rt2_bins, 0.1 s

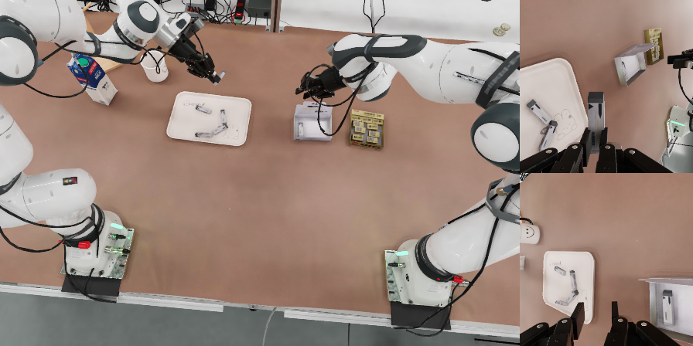R 502 -110 187, 13 62 -77, 4 -78 -62, 34. L 517 193 204, -25 -71 -65, -22 -62 76, 13. Camera -210 -8 1085, 41 2 -91, 9 -100 2

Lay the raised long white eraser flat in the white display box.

0 130 130 132 136 127 128 154 129 121 132 120 127 129 255
